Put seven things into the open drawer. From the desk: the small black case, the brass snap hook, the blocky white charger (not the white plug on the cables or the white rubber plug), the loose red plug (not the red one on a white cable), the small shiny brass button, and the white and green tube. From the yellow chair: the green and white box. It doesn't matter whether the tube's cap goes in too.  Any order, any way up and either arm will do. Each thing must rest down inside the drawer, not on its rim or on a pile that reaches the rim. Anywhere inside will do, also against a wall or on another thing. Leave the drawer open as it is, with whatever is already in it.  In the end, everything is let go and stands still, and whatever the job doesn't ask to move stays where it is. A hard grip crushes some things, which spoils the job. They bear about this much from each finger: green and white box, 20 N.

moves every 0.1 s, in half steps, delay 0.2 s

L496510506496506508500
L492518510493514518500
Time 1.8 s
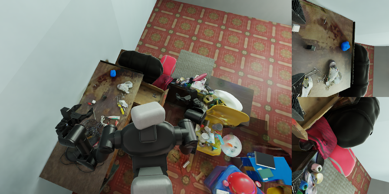C572 R575763350473558577594499534093e572753231 L383730311523558578596500471092e403741215

L487534517487526529491
L483546521480532535491e453444468
L481554523478538537486e441428469
L479556521476542537490
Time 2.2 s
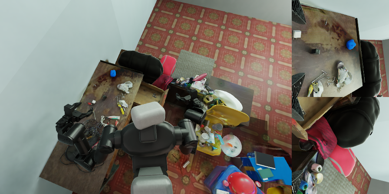C572 R575763350473558577594499534093e572753231 L380735315523568570588516455088e398735213

L479558523476544533488
L479556525477546531492
L477556523477548529489e437428527
L477554523477548527491e438424535
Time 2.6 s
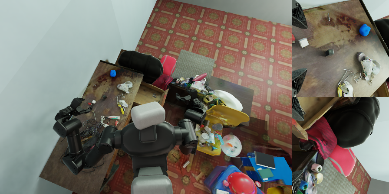C572 R575763350473558577594499534093e572753231 L376745320523583551563527427074e386722213

L477556521477550523488
L477556523477552521491
L475554523475552517488
L475554523475552515491
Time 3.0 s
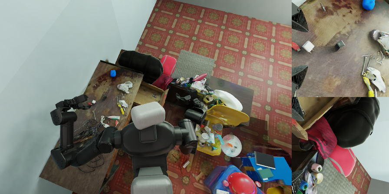C572 R575763350473558577594499534093e572753231 L372756325522593529526523406062e374708223

L475554523477554513488
L475554523478554509492
L475556519480552507490
L475560513480552505493
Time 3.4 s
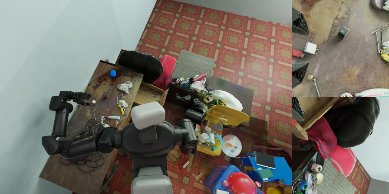C572 R575763350473558577594499534093e572753231 L369766331521598506485509402050e368694243

L482554503484540503494
L482546495490528506500
L490528492496512502500
L492510494
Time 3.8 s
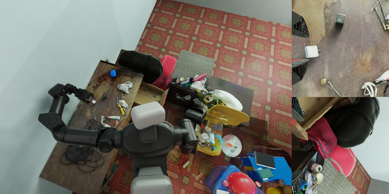C572 R575763350473558577594499534093e572753231 L367776333520598492456502410043e368681264

L496502498
hold
hold
L498516498500486502500
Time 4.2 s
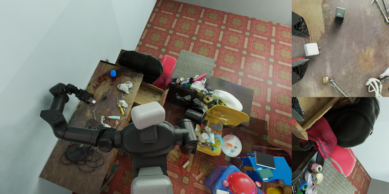C572 R575763350473558577594499534093e572753231 L366777333519598491455501411042e369681266

L500532496498474502500
L508540492498482500500
L512542495500492498500
L508534494
L506526494
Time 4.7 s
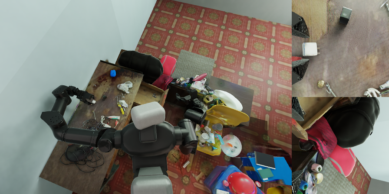C572 R575763350473558577594499534093e572753231 L367783332519598494467500406042e368682265

L502512498500500500460
L498504498498500502460
L498502500500500502467
L500502500500500500475
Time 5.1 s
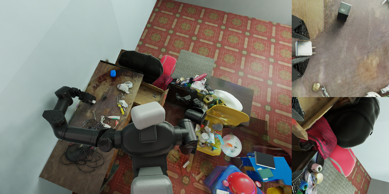C572 R575763350473558577594499534093e572753231 L368787332520598493467500405025e369682266

L500502500500500500475
L500502500500500500475
L498490500
L496480500
L492456506
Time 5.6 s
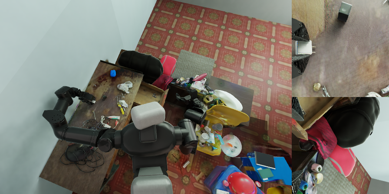C572 R575763350473558577594499534093e572753231 L367787331519598493467499405025e369682265

L492436510
L491434514
L493442514
L498466508
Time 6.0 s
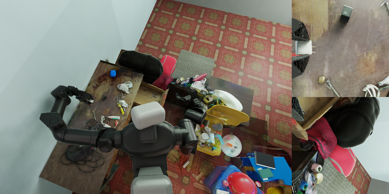C572 R575763350473558577594499534093e572753231 L365779331519598492467498405025e368682263

L500486506
hold
hold
hold
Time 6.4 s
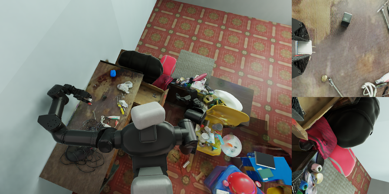C572 R575763350473558577594499534093e572753231 L364773332519598493467500405025e367682260

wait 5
L518482505
L536466508
L577460522504502500490
L607462527506504500490
L631476528508506500490
L633490528508506500490
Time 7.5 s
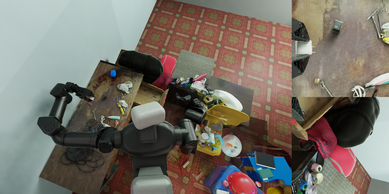C572 R575763350473558577594499534093e572753231 L378766336519598494468500405025e367682258

L637498524504506500490
L635500524504506500490
L633502522504506502490
L633504520504506502490
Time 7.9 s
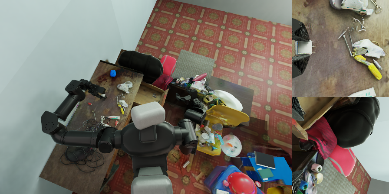C572 R575763350473558577594499534093e572753231 L405764342519598499466505406025e369677264

L635502522504508502490
L633504522502506502490
L633502522504506502490
L633502522504506502490
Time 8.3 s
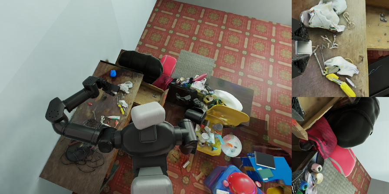C572 R575763350473558577594499534093e572753231 L428765347518598501464508407025e375670277

L633502524504506502490
L635504526504506502490
L633502528504506502490
L635502528506506502490
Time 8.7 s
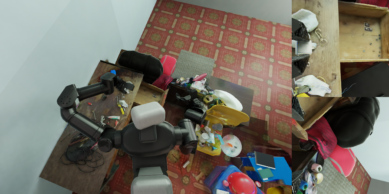C572 R575763350473558577594499534093e572753231 L458765353517599504462510408025e391665297

L635506530506504502490
L635510528504504500490
L621538534504504500490
L606568537506504500490
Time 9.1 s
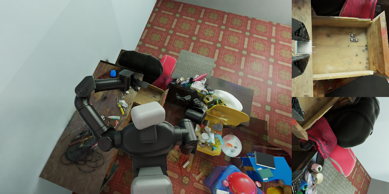C572 R575763350473558577594499534093e572753231 L485766359515599507459513410025e411668312

L562604535
L526624533502502502490
L495638530e530604507
L485640523500500502490e522608499
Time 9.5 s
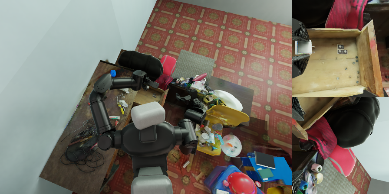C572 R575763350473558577594499534093e572753231 L500783367515598511456517412025e427680319

L487638519
L491632520500498502490
L499624516
L506618510e553596474
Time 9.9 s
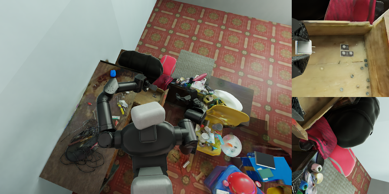C572 R575763350473558577594499534093e572753231 L498809373515598512456517412025e434699318

L508590508e543582474
L506566500
L506544504
L504538504
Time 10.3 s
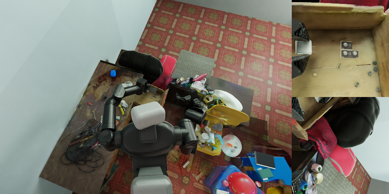C572 R575763350473558577594499534093e572753231 L500828374514598511456517412025e443713315

L500522502500500500514
L498510500500500500514
L496504502502500500513e494512494
L496504502502500500506e494512494
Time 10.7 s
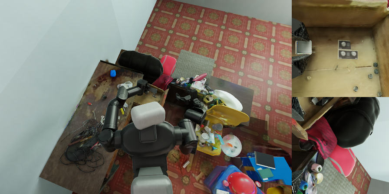C572 R575763350473558577594499534093e572753231 L501832375515598511456517412033e447718312

L502504494
L502502496
hold
hold
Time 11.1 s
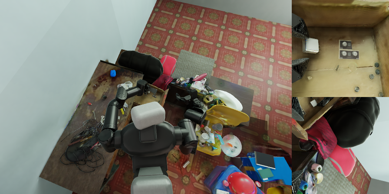C572 R575763350473558577594499534093e572753231 L500832375515598512456517412038e446719312

hold
hold
hold
hold
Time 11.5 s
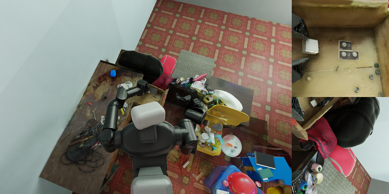C572 R575763350473558577594499534093e572753231 L500832375515598512456517412038e445718312

hold
L496480498
L494460496
L492426496
L490404492
L492382490500506500500
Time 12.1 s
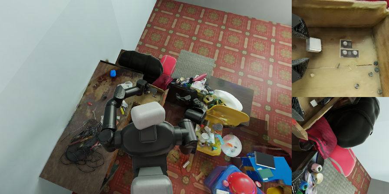C572 R575763350473558577594499534093e572753231 L499827374514598512456517412038e441715314

L495370486500512502500e437434513
L501366486502520504500e446432507
L507368482502524502500
L497368482504530504500
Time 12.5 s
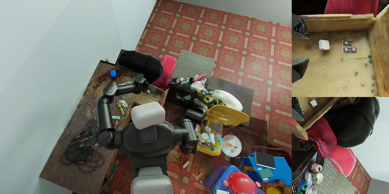C572 R575763350473558577594499534093e572753231 L497801369512599509449515415038e427700317

L483370481504534506500
L445392477502542510500
L413414476500548510500
L383450480500546510500
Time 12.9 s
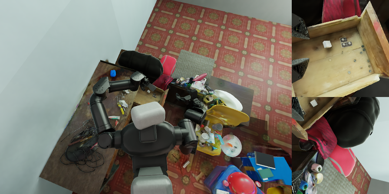C572 R575763350473558577594499534093e572753231 L493777364510599507428512432038e416685316

L373476482500546510500
L367494480498544510500
L367498482496542508500
L365498484496540508505
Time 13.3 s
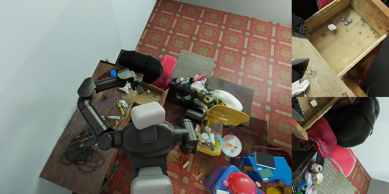C572 R575763350473558577594499534093e572753231 L469770358505600503408506462038e401677308

L367498484496542506505
L369498484496542506505
L367498486496540506500
L371498484494540506500
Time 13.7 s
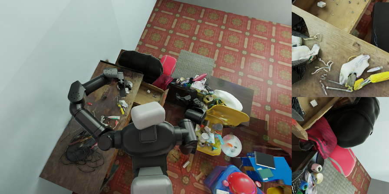C572 R575763350473558577594499534093e572753231 L446770354501600499400501491042e392676302

L369496484494540504500
L373494484494542504500
L375496482492540504500
L391504483492542500500
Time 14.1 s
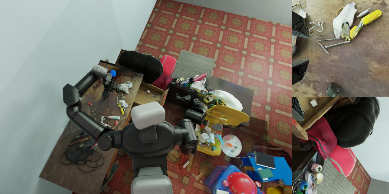C572 R575763350473558577594499534093e572753231 L419770350496600495403497524043e387676297

L399510481492544498500
L421518480492546500500
L435522483492544500500e479474471
L463514486494532500500e489476481
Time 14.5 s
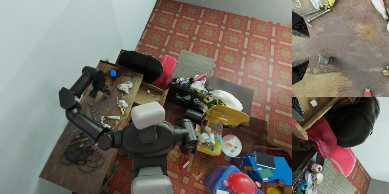C572 R575763350473558577594499534093e572753231 L398773347493599492413498548043e384678294

L479506485494516502500e494484490
L494500494
hold
hold
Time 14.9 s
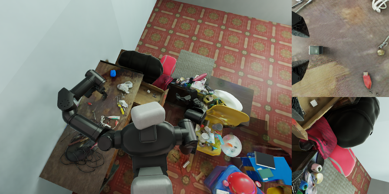C572 R575763350473558577594499534093e572753231 L394775345492599490420500560043e382676291

hold
L494516500502498500500
L490536498502496500500
L490546492
L494546494e506504506
L496536494e508496508
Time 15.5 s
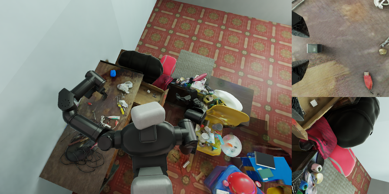C572 R575763350473558577594499534093e572753231 L392780345492599491419499559043e382677291

L490526494
L496512498500498500460
L500506498498498500460
L500502500498500500465
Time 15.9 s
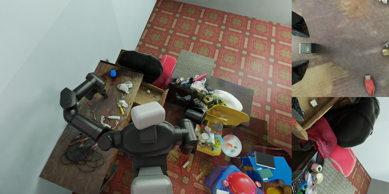C572 R575763350473558577594499534093e572753231 L392786344493599491419499559035e383678292

L500502500500500500479
L496502498500500500479
L498502498500500500479e504486502
L498492500e506478504
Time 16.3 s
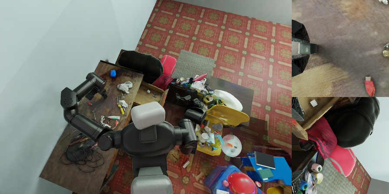C572 R575763350473558577594499534093e572753231 L392786344493599490419500558021e383677293

L498484500
L502468504
L506456504
L508444506
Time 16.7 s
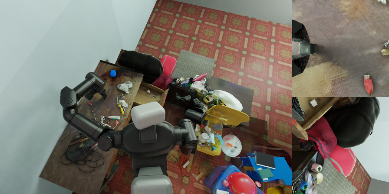C572 R575763350473558577594499534093e572753231 L392783344493599490419500558021e383674293

L508436508
L506444510e510452498
L506454510e514452501
L496474502
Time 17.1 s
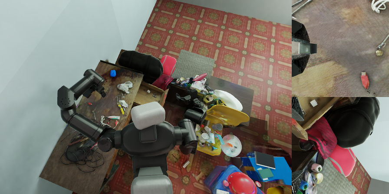C572 R575763350473558577594499534093e572753231 L393772346494599490419500558021e384669292

L498492500
hold
hold
hold
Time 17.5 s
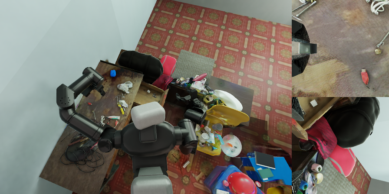C572 R575763350473558577594499534093e572753231 L393769346493599490419499558021e385664292

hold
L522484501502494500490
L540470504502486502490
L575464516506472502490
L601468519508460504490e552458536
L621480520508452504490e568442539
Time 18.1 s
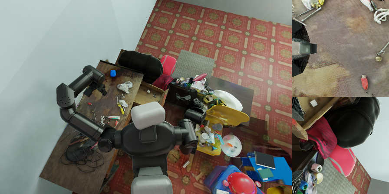C572 R575763350473558577594499534093e572753231 L399765346492599491415498552021e387663294

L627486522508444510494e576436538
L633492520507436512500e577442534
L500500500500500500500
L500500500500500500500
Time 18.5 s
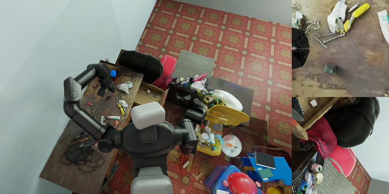C572 R575763350473558577594499534093e572753231 L425762350495600495403496522000e396657299

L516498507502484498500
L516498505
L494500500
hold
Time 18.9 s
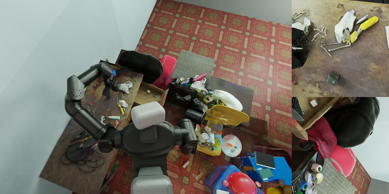C572 R575763350473558577594499534093e572753231 L426763350495600495403496522000e398655301

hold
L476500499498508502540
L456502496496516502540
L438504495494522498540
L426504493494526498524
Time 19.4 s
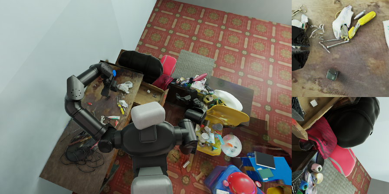C572 R575763350473558577594499534093e572753231 L421763350493600494404495528024e397656300

L424506492494526498511
L428508491492528496505
L455534488494518496500e484508489
L479556487498510498500e496506498
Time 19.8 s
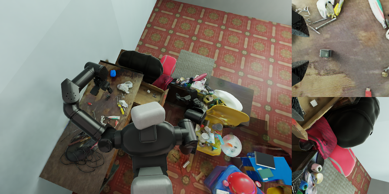C572 R575763350473558577594499534093e572753231 L405764349492599491411497545046e392661298

L481566483498504502500
L491570486
L497566486
L495560488
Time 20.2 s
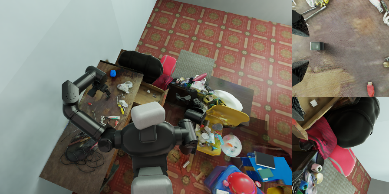C572 R575763350473558577594499534093e572753231 L400774347493599491414499551047e390664297

L496544494
L494532494e506510508
L496516498500500500460
L498504498498500500460
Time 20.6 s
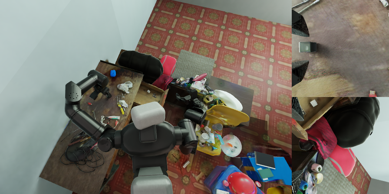C572 R575763350473558577594499534093e572753231 L400785346493599490414499551047e390669298

L500500502500500500460
L498500502500500502479
L500500500500500500479
L500500500500500500479
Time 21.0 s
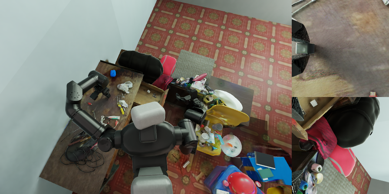C572 R575763350473558577594499534093e572753231 L399786345493599490414499551021e390669299

L500492500
L500484502
L504468504
L506456504
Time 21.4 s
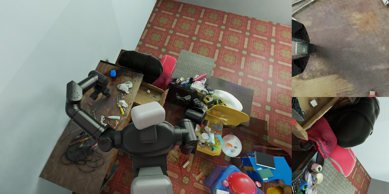C572 R575763350473558577594499534093e572753231 L399785345493599489414499551021e390669299

L508442508
L508436510
L508444510
L508456508
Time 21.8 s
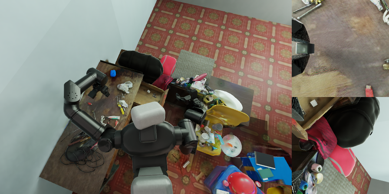C572 R575763350473558577594499534093e572753231 L400776346493599489414499551021e391665298

L504476504
L504492502e508484500
Le508488502
hold
